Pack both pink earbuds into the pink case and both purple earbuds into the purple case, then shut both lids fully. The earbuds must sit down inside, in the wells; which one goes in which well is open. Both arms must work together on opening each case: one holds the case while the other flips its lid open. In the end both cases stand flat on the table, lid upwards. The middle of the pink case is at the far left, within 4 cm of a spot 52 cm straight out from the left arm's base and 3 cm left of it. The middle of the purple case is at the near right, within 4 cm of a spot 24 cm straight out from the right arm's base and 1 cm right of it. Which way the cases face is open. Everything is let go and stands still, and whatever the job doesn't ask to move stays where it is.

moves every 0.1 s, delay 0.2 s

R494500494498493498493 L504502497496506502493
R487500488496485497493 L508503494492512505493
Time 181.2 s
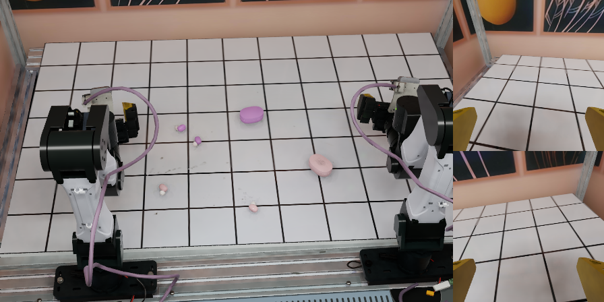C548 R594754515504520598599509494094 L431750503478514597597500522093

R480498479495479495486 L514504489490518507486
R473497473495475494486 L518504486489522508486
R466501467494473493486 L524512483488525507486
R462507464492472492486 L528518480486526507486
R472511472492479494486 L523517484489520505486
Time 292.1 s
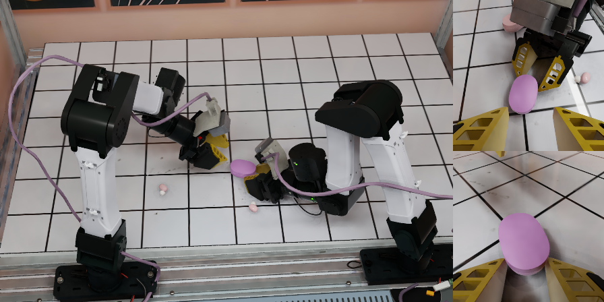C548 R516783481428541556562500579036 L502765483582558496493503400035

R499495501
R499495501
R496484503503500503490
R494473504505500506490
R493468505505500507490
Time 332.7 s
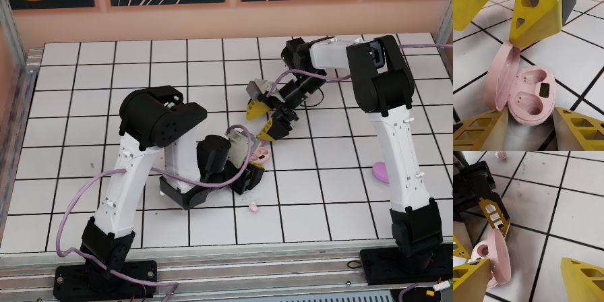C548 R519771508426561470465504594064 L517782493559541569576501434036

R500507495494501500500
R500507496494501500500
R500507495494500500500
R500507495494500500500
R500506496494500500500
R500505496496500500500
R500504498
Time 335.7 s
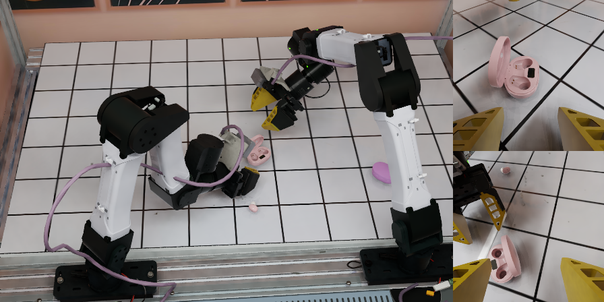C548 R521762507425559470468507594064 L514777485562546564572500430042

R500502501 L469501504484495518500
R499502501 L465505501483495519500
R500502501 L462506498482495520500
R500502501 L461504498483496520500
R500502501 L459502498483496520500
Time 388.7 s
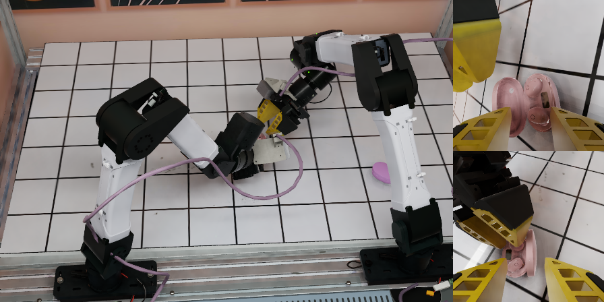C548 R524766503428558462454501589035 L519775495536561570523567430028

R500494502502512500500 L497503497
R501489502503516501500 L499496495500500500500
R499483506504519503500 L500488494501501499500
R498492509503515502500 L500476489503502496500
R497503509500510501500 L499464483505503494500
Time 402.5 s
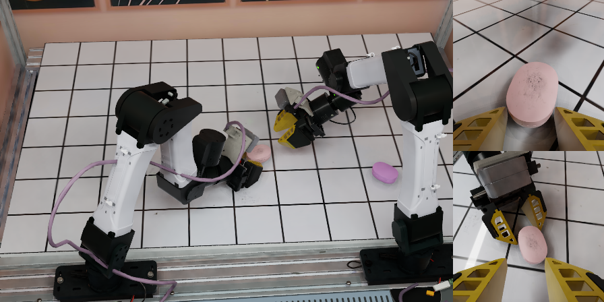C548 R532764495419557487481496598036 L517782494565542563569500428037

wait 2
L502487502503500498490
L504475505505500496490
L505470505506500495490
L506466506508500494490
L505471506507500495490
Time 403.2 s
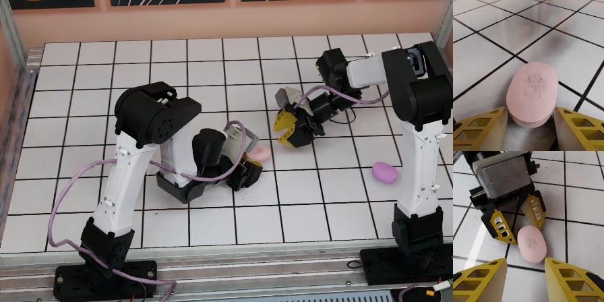C548 R532764495419557487481496598036 L517781494565542563570500428037

L504478504506501496490
L504482503505501496490
L504482503505501496490
L504482503505501496490
L504482503505501496490
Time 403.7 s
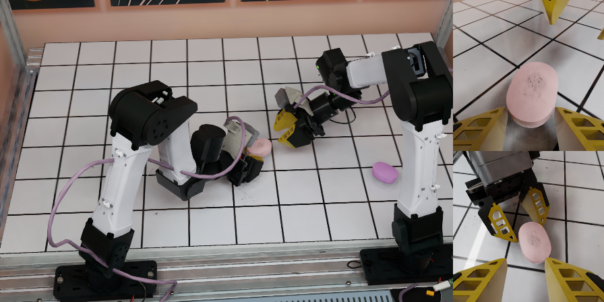C548 R532764495419557487481496598036 L517778495565540564570501429037

L504483503504501496490
L504487502504501497490
L503491502503500498490
L502494502
L502495501
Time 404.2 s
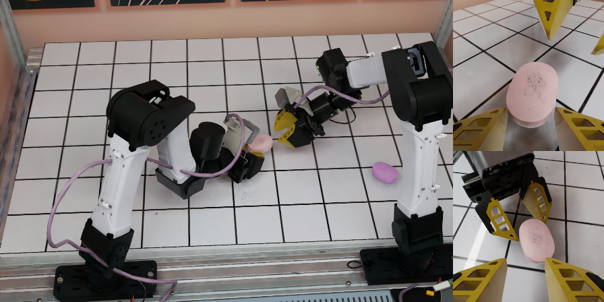C548 R532764495419557487481496598036 L518775495566537565570501429037

L502496501
L502497500
L501498500
hold
hold
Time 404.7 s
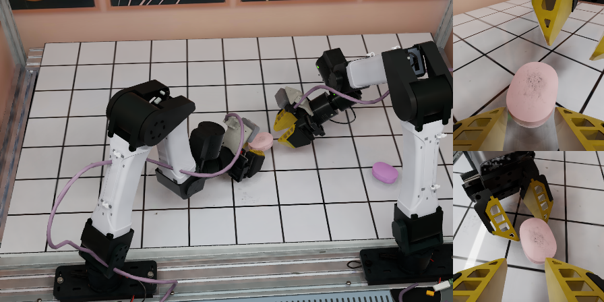C548 R532764495419557487481496598036 L518774496567535566570501429037

L487500506500494500490
L473500512500487499490
L472501513500486500490
L462504514498484500490
L456507514497484500490
L452508515496483500490
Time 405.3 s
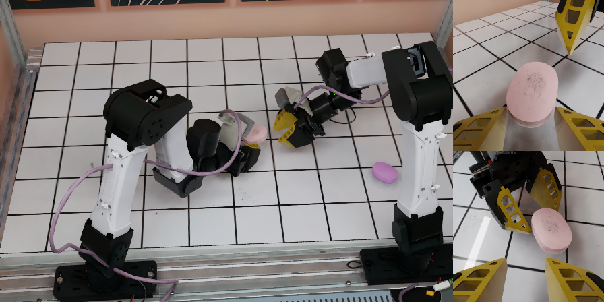C548 R532764495419557487481496598036 L513771500560532573576503435037

L450509516496484500490
L452508514497485500490
L453509513497486500490
L453509512496486500490
L453508512496487499490
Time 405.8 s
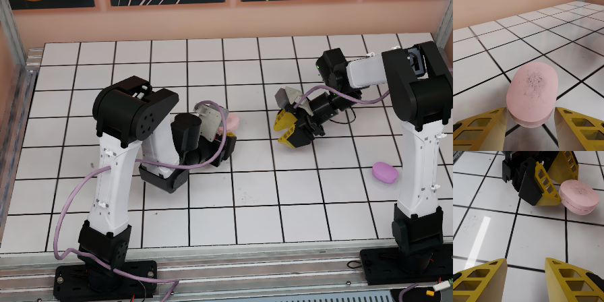C548 R532764495419557487481496598036 L498771508547532582586503450037

L454508511496487499490
L454510510496488499490
L456511510496489499490
L457511510496490499490
L458510511496490499490
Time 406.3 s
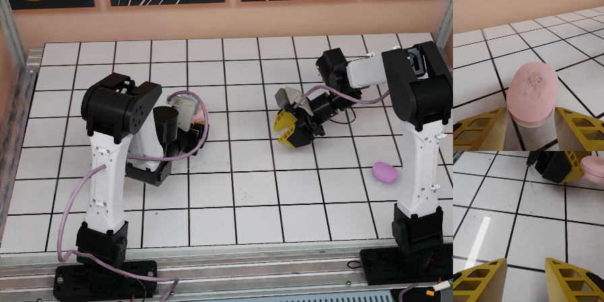C548 R532764495419557487481496598036 L480771516532531589594502466037

L459511512496490499490
L462510513496491499490
L462512514495491499490
L462516514494491499490
L462521512492492499490
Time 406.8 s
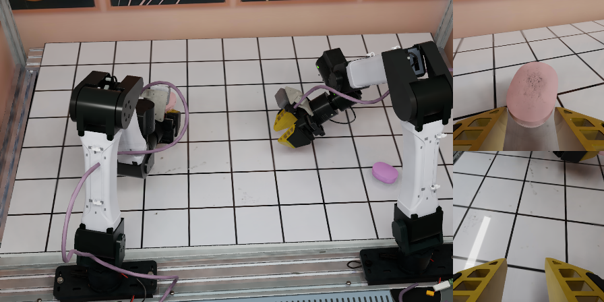C548 R532764495419557487481496598036 L462768523516529594598502482037

L462525511491491498490
L461530511489490498490
L462533510489490498490
L461535510488488497490
L458536510488486497490
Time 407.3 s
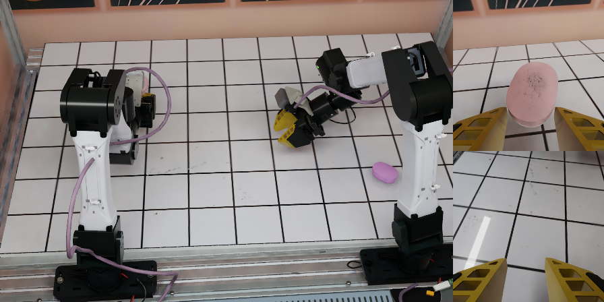C548 R532764495419557487481496598036 L445764532502525597600502497037

L459536509488486497490
L458536509488483497490
L460537506488481496490
L467537503489483496490
L478545496487488496490
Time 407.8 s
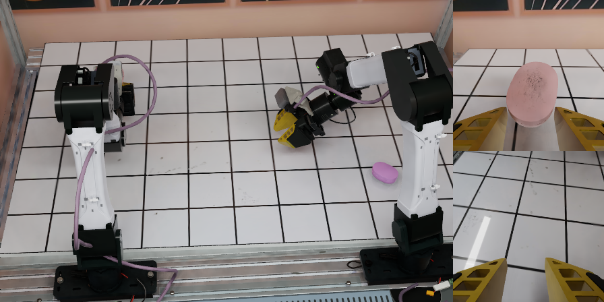C548 R532764495419557487481496598036 L432764538488525596599501512037

L486552491485492497490
L491552489485495497490
L493550489486496497490
L494546490488497497490
L494544490488497497490
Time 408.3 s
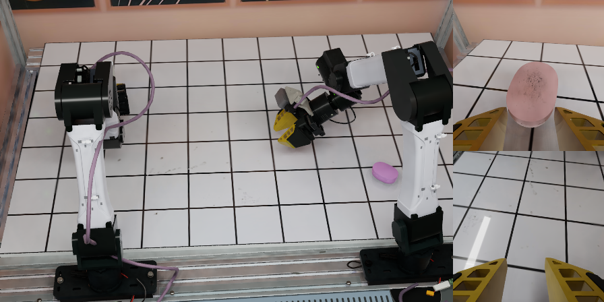C548 R532764495419557487481496598036 L426768539480529593598501521037

L494541490489497497490
L494539490489497497490
L494540490489497498490
L494541490489497498490
L494541490489497498490
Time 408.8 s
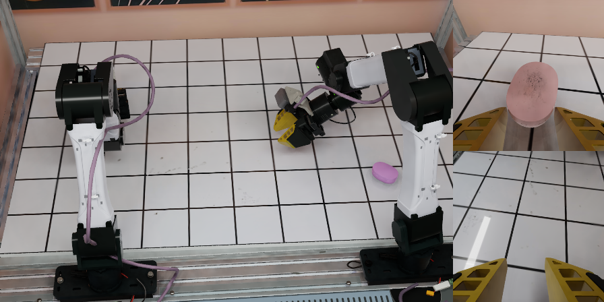C548 R532764495419557487481496598036 L426772539480532592598501521037

L494539490489497498490
L494536490490497498490
L494534491490497498490
L494534491490497498490
L494534491490497498490
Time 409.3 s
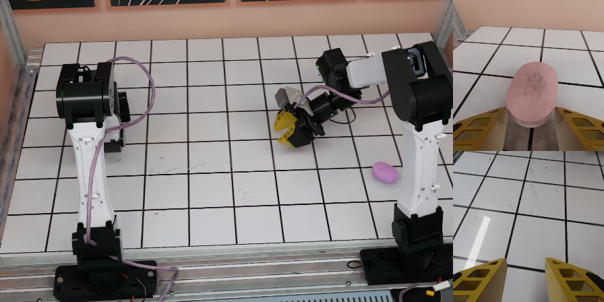C548 R532764495419557487481496598036 L426774539479534592598501521037

L494534491490497498490
L495530491491497498490
L496519493494498498490
L498507497
hold
hold
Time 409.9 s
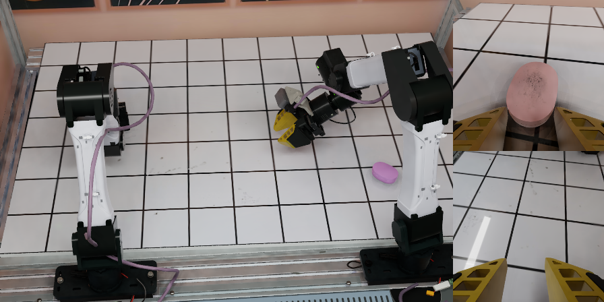C548 R532764495419557487481496598036 L425782536478542588597501524037

L500501499500500500514
L500501499500500500510
L500501499500500500506
L500501499
L501501499
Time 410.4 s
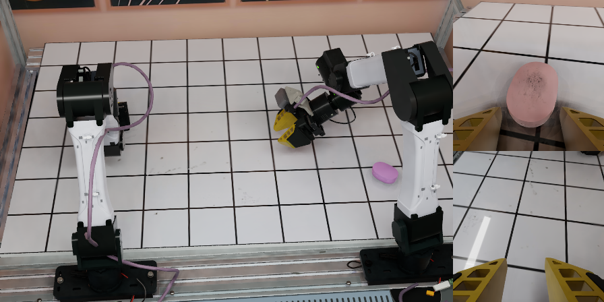C548 R532764495419557487481496598036 L425782536478542588597501524047

L501501499
L502495494
L504489489501501500500
L506479482502501500500
L508468478503502501500
L509455476504502501500
L510444477505502501500
L509456484504502501500
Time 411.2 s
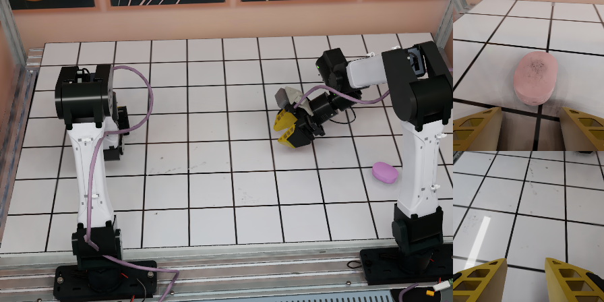C548 R532764495419557487481496598036 L425779529478543588597501524047

L507474490
L506494494
L506501493497501500500
L506498494
L506496495
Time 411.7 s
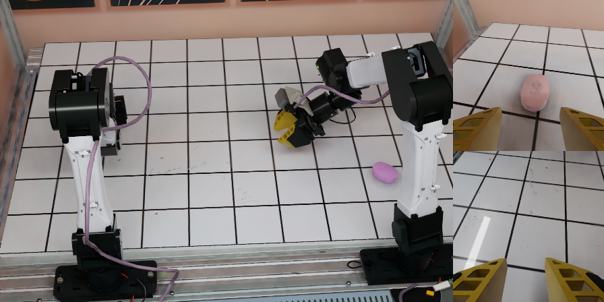C548 R532764495419558487481496598036 L426768527477538589597500525047

L506494497
L505491500
L502492501
L501496500
hold
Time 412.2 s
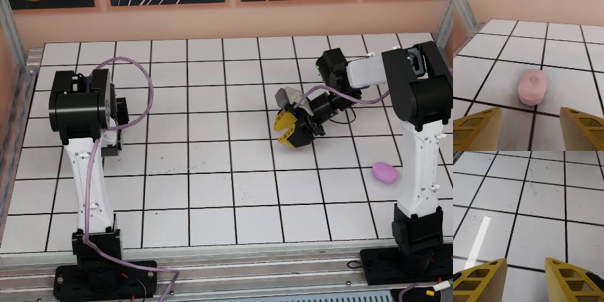C548 R532764495419558487481496598036 L427768526478540589597500524047

hold
hold
hold
hold
hold
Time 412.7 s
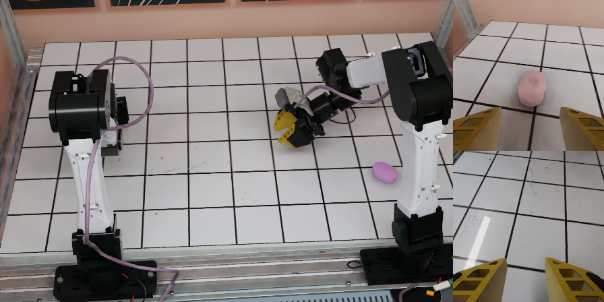C548 R532764495419558487481496598036 L427767526478539589597500524047

hold
hold
hold
hold
hold
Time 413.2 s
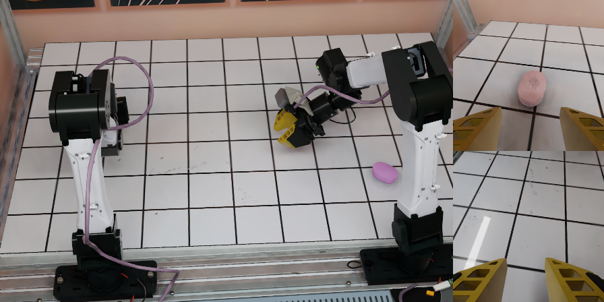C548 R532764495419558487481496598036 L427767526478539589597500524047

hold
hold
hold
hold
hold
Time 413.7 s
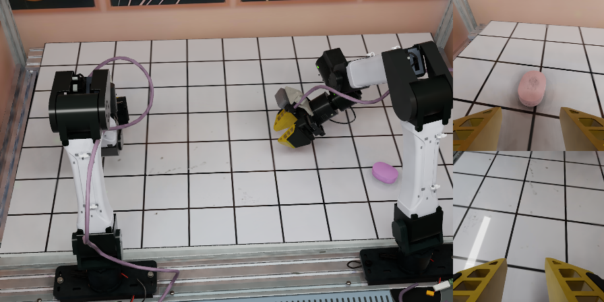C548 R532764495419558487481496598036 L427767526478539589597500524047

done
